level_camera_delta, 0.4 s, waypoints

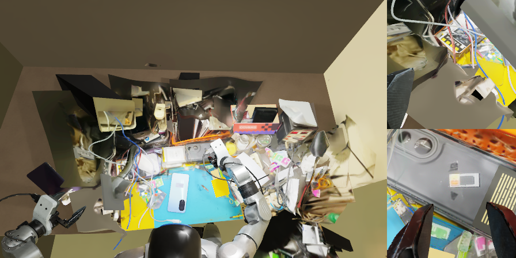R 106 988 322, -34 78 52, 85 3 52, 41. L -363 798 105, 43 59 69, 86 -3 -51, 82. Camera 1055, 2 91 41, 100 -2 0

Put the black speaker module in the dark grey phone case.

R471504471495444499499
